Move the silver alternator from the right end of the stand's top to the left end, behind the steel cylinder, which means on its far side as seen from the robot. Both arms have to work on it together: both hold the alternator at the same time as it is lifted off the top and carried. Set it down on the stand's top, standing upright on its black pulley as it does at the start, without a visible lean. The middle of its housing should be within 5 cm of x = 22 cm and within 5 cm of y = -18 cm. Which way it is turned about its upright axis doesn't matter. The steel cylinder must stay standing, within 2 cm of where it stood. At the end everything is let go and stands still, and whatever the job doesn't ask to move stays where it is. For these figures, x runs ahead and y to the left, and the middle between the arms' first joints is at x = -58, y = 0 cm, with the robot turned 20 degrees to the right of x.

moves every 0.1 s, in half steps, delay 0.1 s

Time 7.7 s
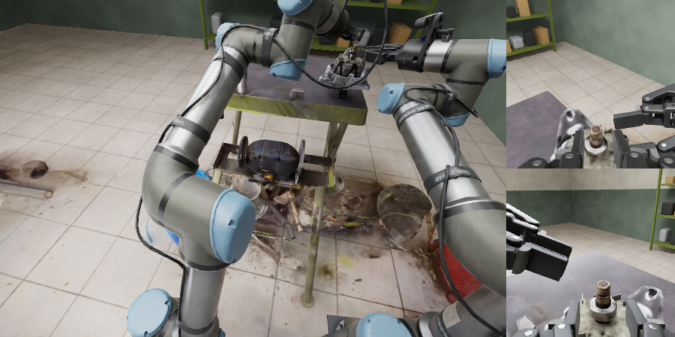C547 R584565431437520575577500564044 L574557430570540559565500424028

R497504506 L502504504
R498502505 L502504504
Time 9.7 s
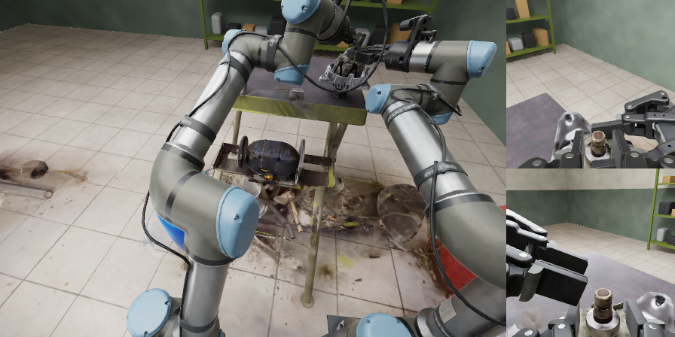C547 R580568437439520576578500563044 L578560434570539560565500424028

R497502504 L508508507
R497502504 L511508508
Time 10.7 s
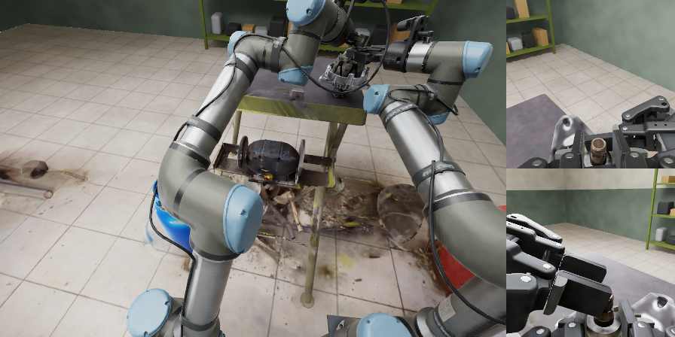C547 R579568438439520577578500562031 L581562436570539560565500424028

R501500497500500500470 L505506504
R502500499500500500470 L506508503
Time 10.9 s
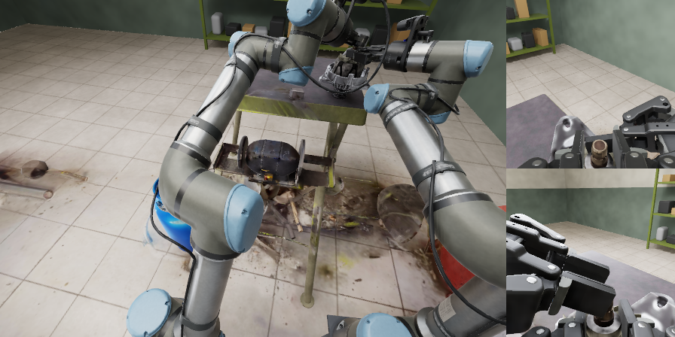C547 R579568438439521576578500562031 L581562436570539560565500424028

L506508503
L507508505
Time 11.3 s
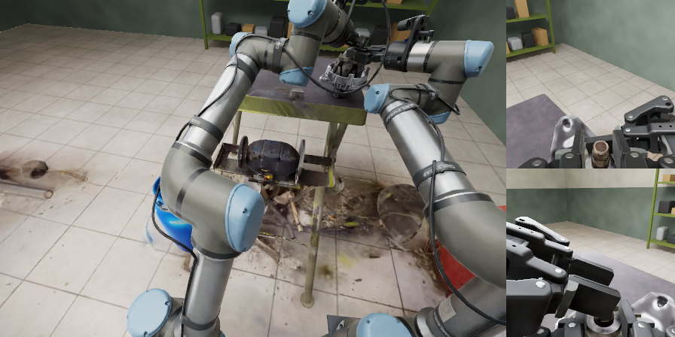C547 R579568438439521576578500563031 L582562437570539560565500424028

L504506503
L506506503
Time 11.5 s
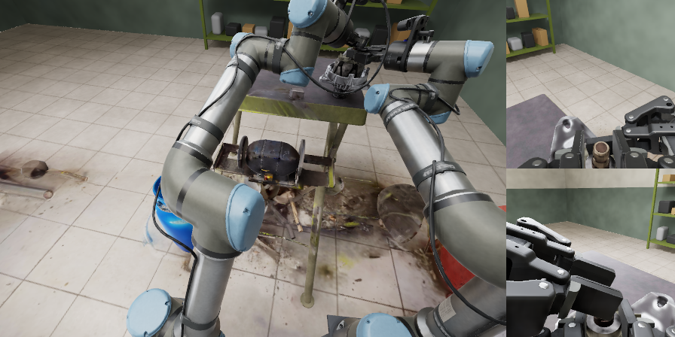C547 R579568438439521576578500563031 L582563437570539560565500424028

L506506503
L506508503
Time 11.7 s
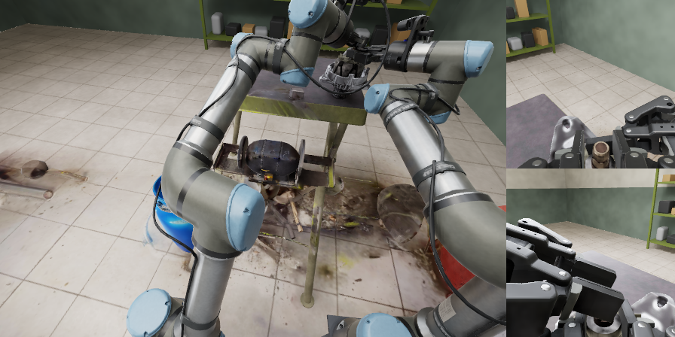C547 R579568438439521576578500563031 L582563437570539560565500424028

L504506503
L504506503
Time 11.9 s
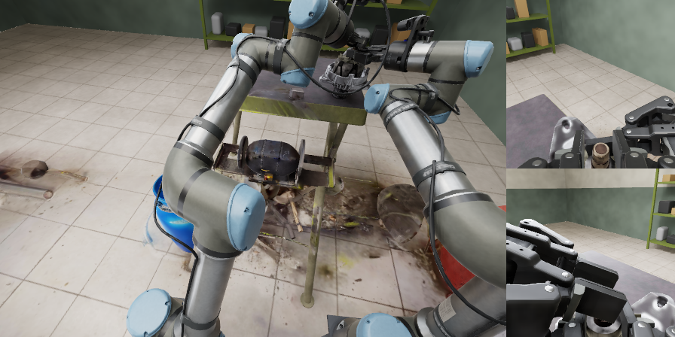C547 R579568438439521576578500563031 L582563438570539560565500424028

L504504503
L503504501
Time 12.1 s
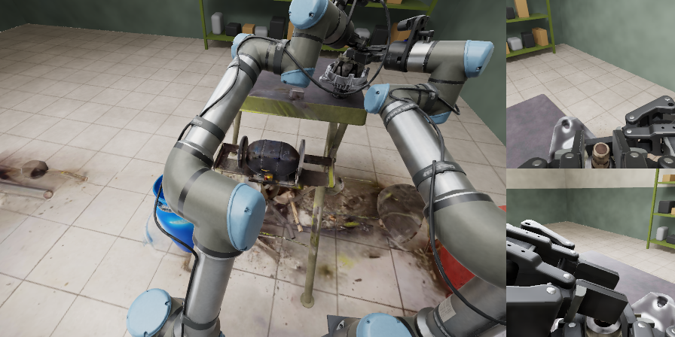C547 R579568438439521576578500563031 L583563438570539560565500424028

L503504501
hold
L500502500500500500472
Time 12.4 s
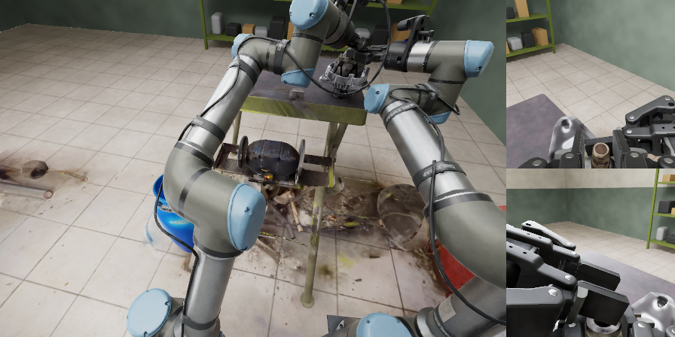C547 R579568438439521576578500563031 L583564438570539560565500424028

L500502500500500500472
L500500500500500500472
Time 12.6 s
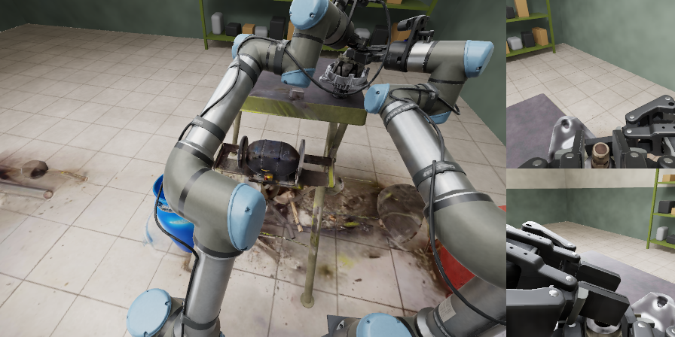C547 R579568438439521576578500563031 L583564438570539559565500424022

L496498502500498500485
L496498502500498500485
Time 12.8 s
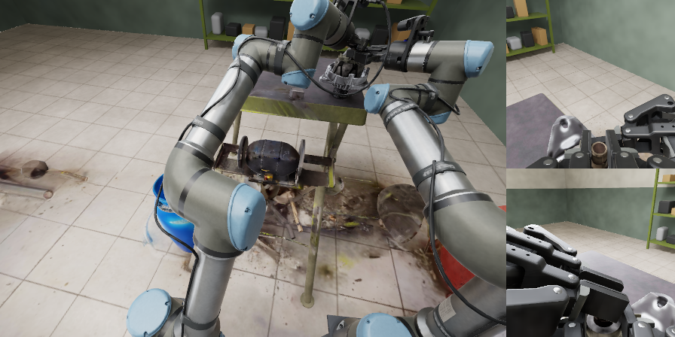C547 R579568438439521576578500563031 L583564438570539559565500424016

L498498501500500500485
hold
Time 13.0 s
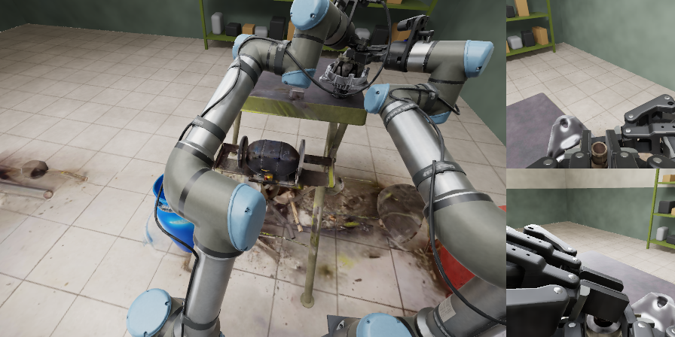C547 R579568438439521576578500563031 L583564438570540559565499424016

hold
hold
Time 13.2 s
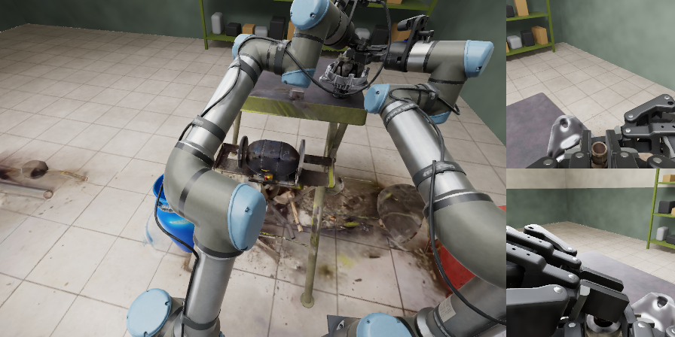C547 R579568438439521576578500563031 L583564438570540559565499424016

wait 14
R500498500
R500496500 L500496500
R500492500 L500494500
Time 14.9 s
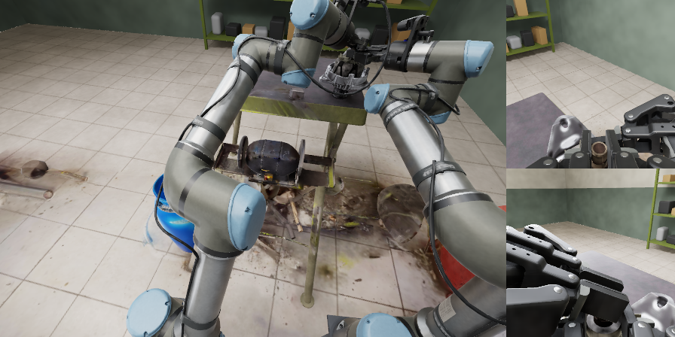C547 R579568438439521576578500563031 L583564438570540559565499424016

R500490500 L500490500
R500488500 L500488500
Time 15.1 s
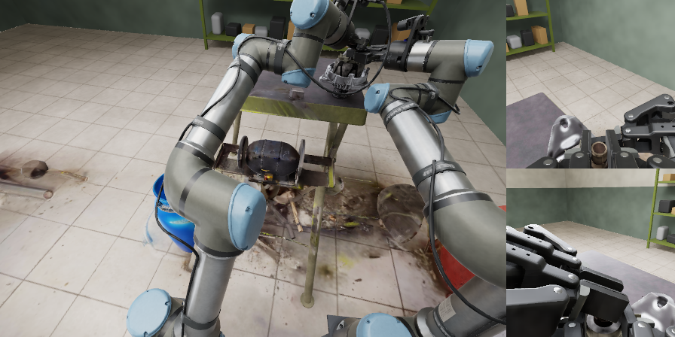C547 R579568438439522576578500563031 L583564438570540559565499424016

R501486497 L499486498
R501486497 L499486498
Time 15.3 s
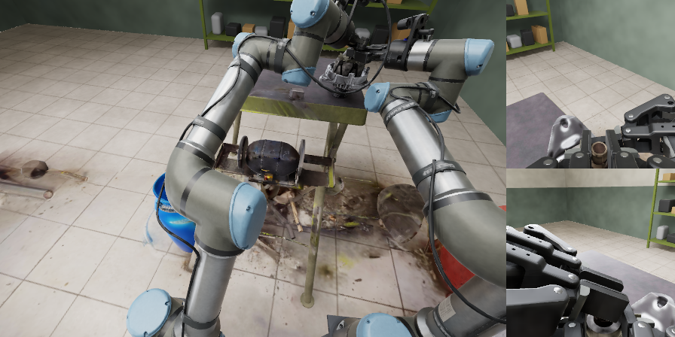C547 R579568438439522576578500563031 L583564438570540559565499424016

R500486496 L499486498
R501484497 L499484498
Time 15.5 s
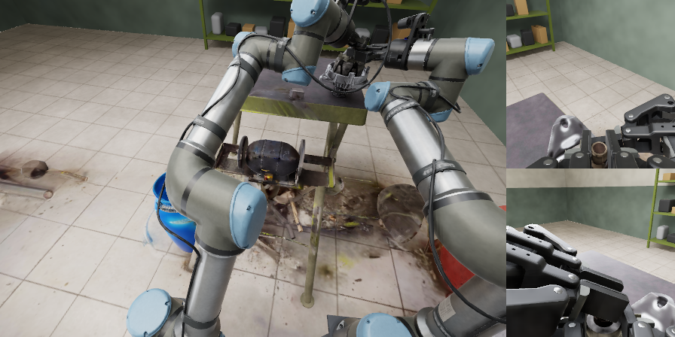C547 R579568438439522576578500563031 L583563438570540559565499424016

R501484497 L498482496
R498480496 L498480496
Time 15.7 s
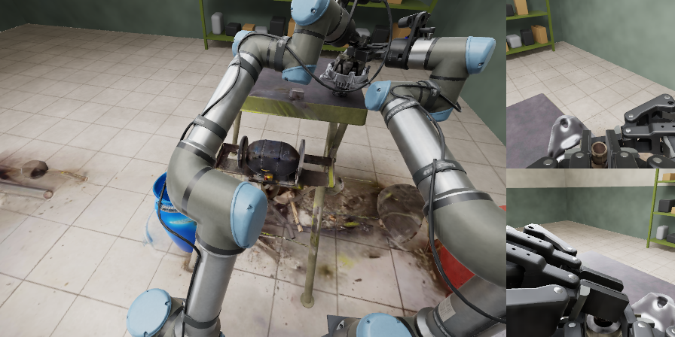C547 R579567439439522576578500563031 L583563438570540559565499424016

R501478497 L498478496
R499476498 L499476498
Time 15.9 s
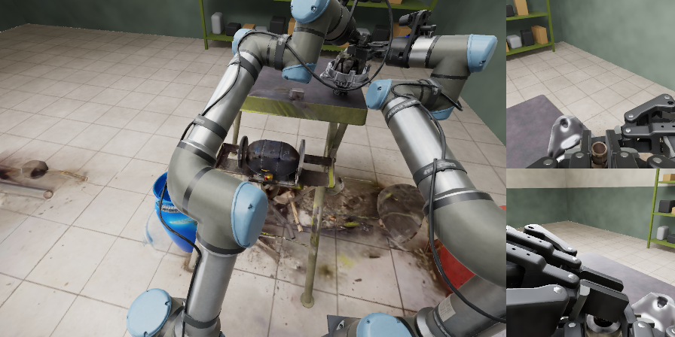C547 R579566438439522576578500563031 L583561438570540559565499424016

R497476499 L497474499
R496476500 L496476500
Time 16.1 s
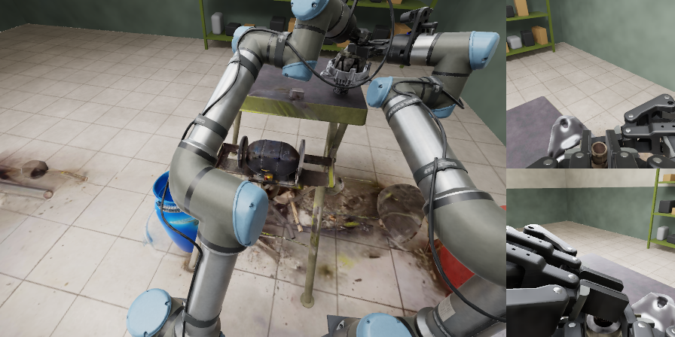C547 R579564438439522576578500563031 L583560438570540559565499424016

R494474501 L491474500
R491476500 L491476500
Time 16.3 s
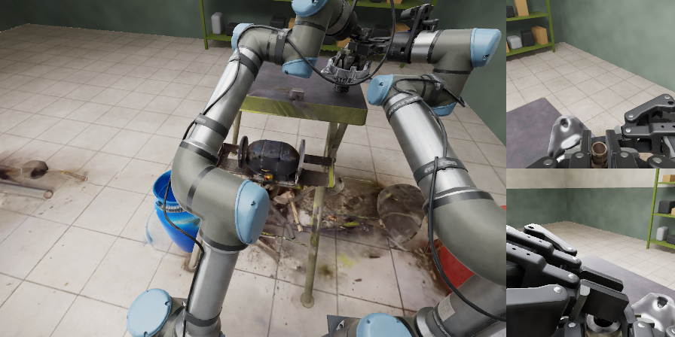C547 R579563439439522576578500563031 L583558438570540559565499424016

R491478500 L491478500
R492482502 L492482502
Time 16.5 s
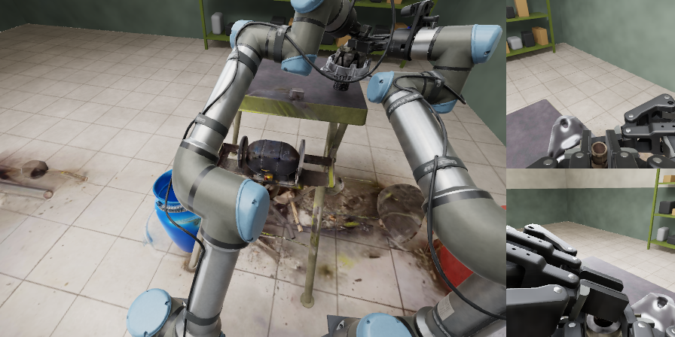C547 R578561439439522576578500563031 L582557439570540559565499424016

R492482502 L492482502
R496486500 L494486501
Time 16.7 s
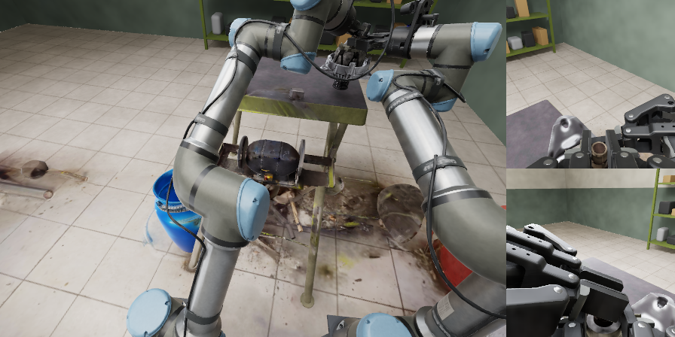C547 R577560439439522576578500563031 L581556439570540559565499424016

R496490497 L496490497
R498492496 L498492496
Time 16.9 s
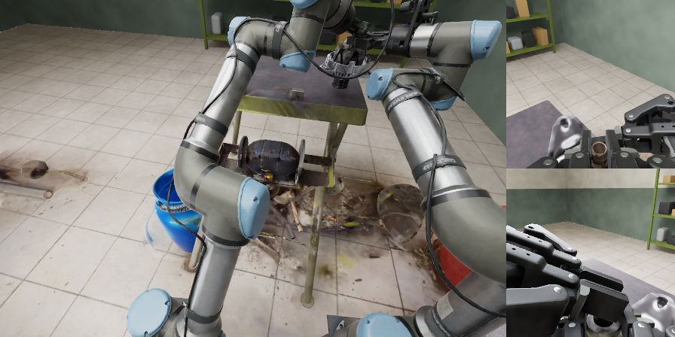C547 R577560440439522576578500563031 L581555439570540559565499424016

R498492496 L499492498
R500490496 L498490496
R500490496 L498490496
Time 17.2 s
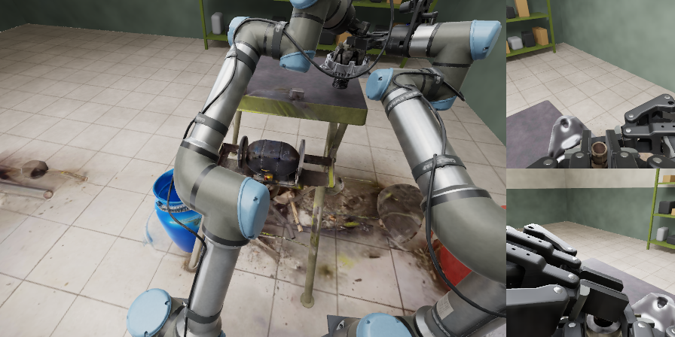C547 R577560440439522576578500563031 L581555439570540559565499424016

R500492496 L498492496
R500492496 L499492498
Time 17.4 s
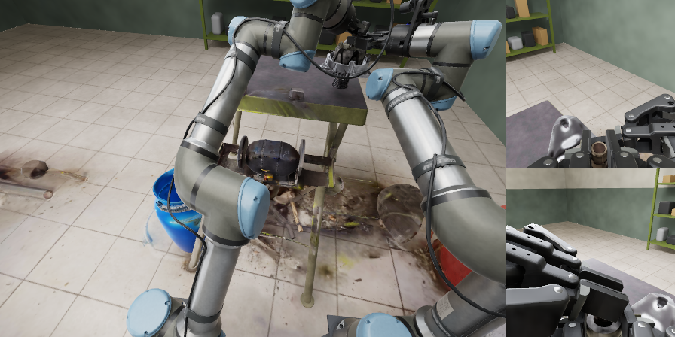C547 R577560440439522576578500563031 L581555439570540559565499424016

R500492496 L499492498
R499494498 L499494498
hold
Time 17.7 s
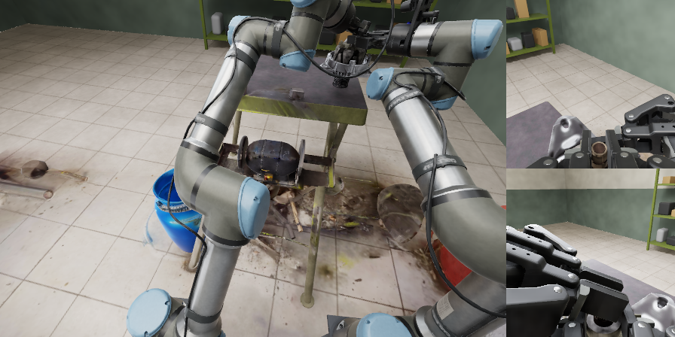C547 R577559439439521576578500562031 L581554439570540559565499424016

hold
hold
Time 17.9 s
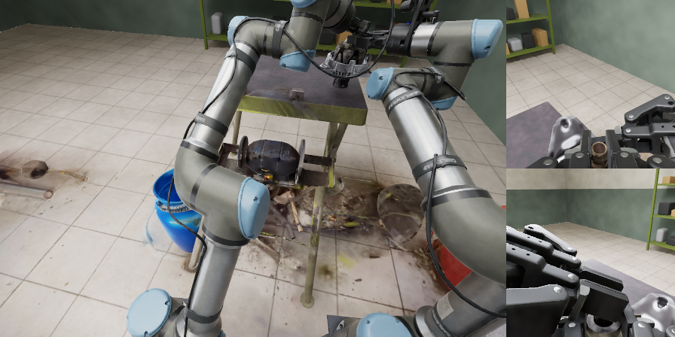C547 R577559439439521576578500562031 L581554439570540559565499424016

hold
R496498500 L496498500
R494498501 L494498501
R490498503 L488498504
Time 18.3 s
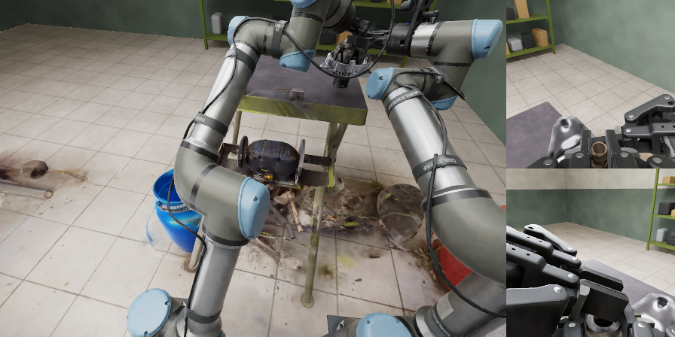C547 R577559439439521576578500562031 L581554439570540559565499424016

R488498504 L487498505
R483498507 L483498507
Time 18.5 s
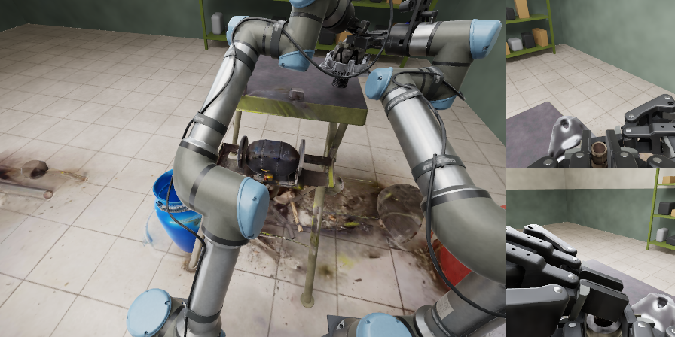C547 R576559440439522576578500562031 L580554439570540559565499424016

R481498508 L481498508
R481498510 L479498511
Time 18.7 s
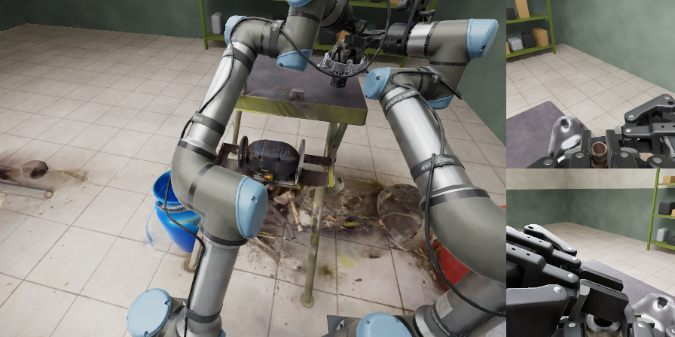C547 R575559440439522576578500562031 L579554440570540559565499424016

R478498509 L479498511
R474498511 L474498511
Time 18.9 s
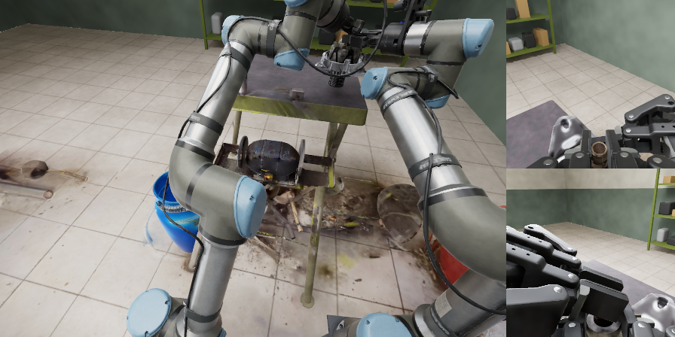C547 R573559441439522576578500562031 L577554441570540559565499424016

R472498512 L471498513
R469498514 L469498514
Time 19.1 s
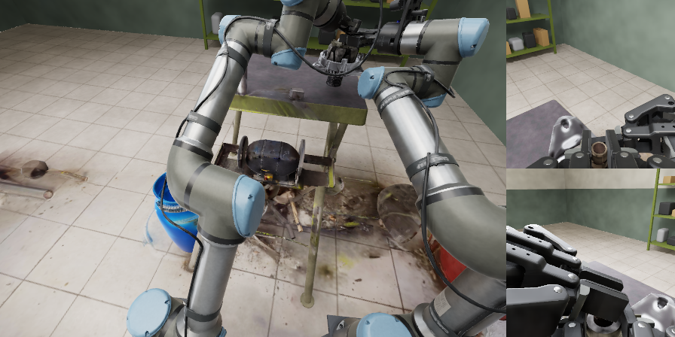C547 R571559442439522576578500562031 L575554442570540559564499424016

R469498514 L469498514
R469498514 L469498514
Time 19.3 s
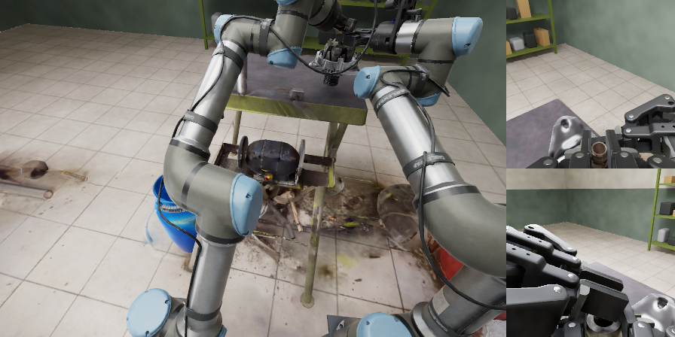C547 R568559444439522576578500562031 L572554443570540559565499424016

R474498511 L474498511
R474498511 L474498511
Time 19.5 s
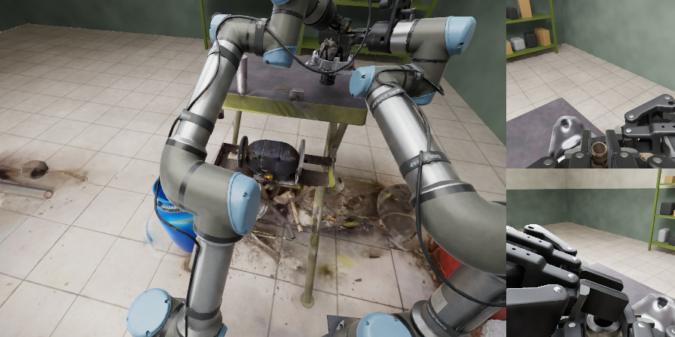C547 R565559445439521576578500562031 L569554444570540559565499424016

R472498510 L472500512
R469498514 L469498514
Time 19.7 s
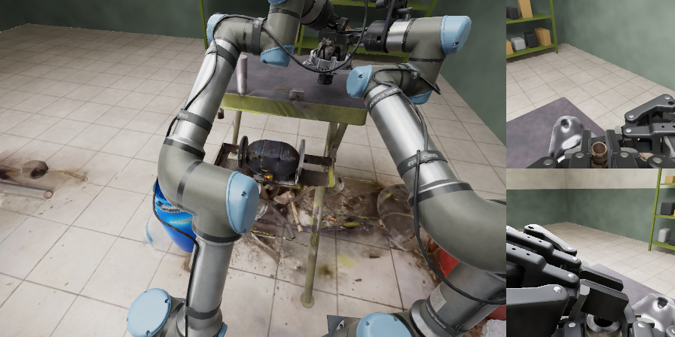C547 R563559446439522576578500562031 L567554445570540559565499424016

R474498511 L474498511
R474498511 L474498511
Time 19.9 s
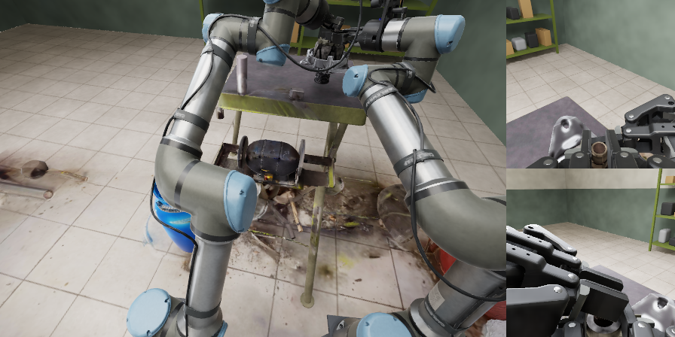C547 R561559447439521576578500562031 L565554447570540559565499424016

R472498512 L472498512
R469498514 L469498514
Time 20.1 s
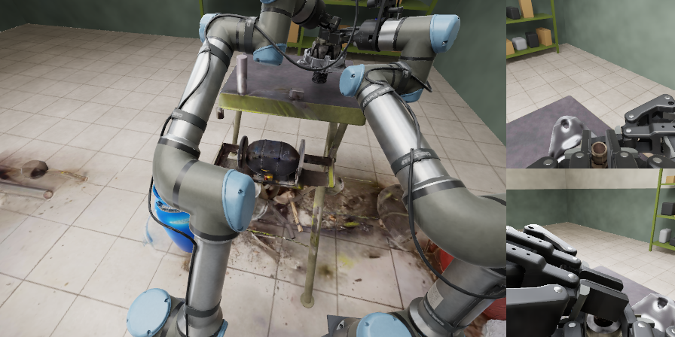C547 R559559448439522576578500562031 L563554447570540559565499424016

R474498511 L474500511
R473498509 L474500511
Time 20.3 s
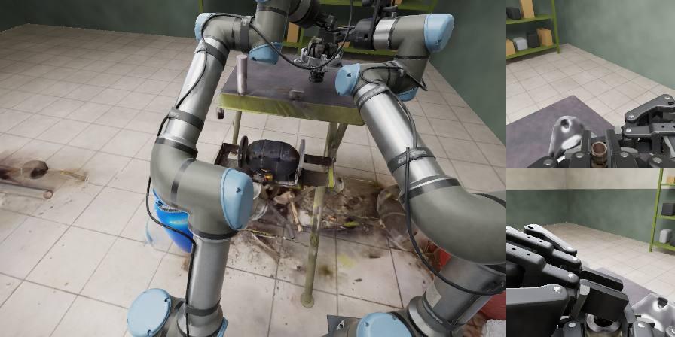C547 R556559449439521576578500562031 L560554449570540559565499424016

R472498510 L472498512
R469500514 L469500514
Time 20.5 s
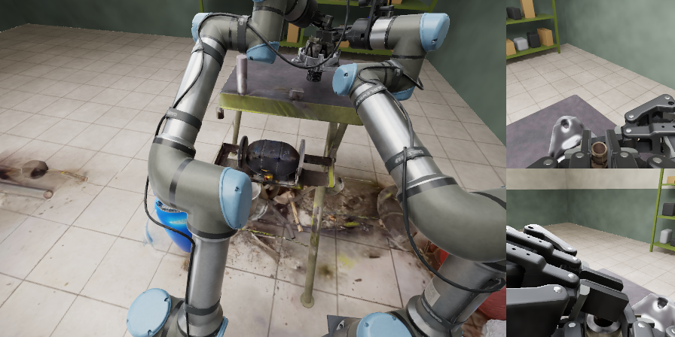C547 R554559450439521576578500562031 L558554450570540559565499424016

R474500511 L474500511
R474498511 L474500511
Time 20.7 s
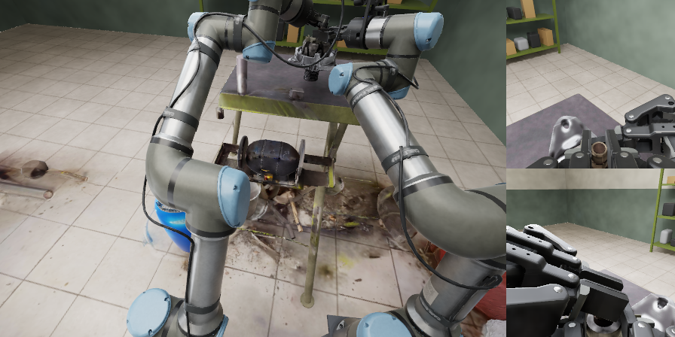C547 R551559452439521576578500562031 L555554451570540559565499424016

R472498510 L472498512
R469498514 L467500515
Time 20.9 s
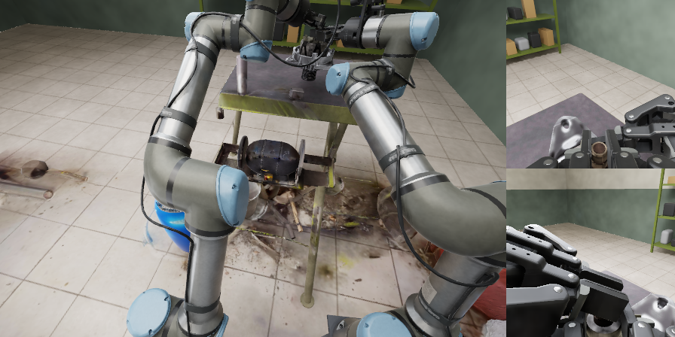C547 R549559452439521576578500562031 L553554452570539559565499424016

R474500511 L474500511
R474500511 L474500511
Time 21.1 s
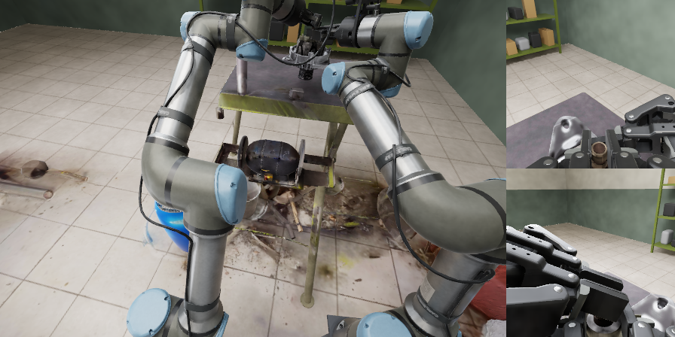C547 R547559453439521576578500562031 L551554453570540559564499424016

R474498511 L474500511
R468498512 L469500514
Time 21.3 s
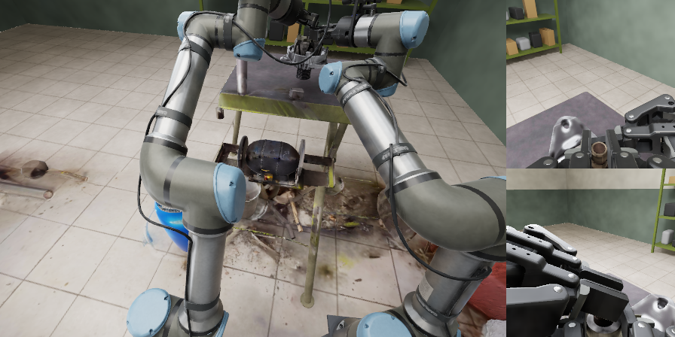C547 R545559455439521576578500562031 L549554454570539559565499424016

R474500511 L474500511
R474500511 L474500511
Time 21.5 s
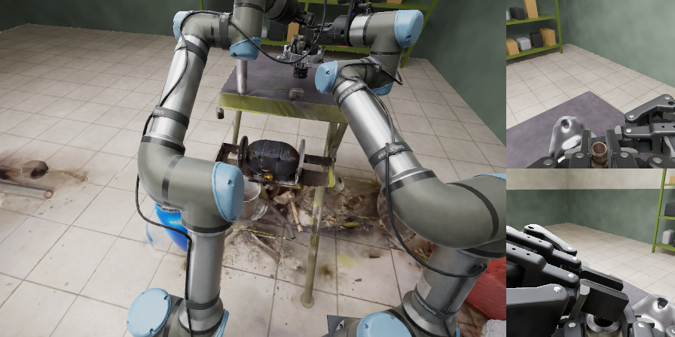C547 R542559456439521576578500562031 L546554455570539559565500424016

R472500512 L472500512
R468498512 L469500514
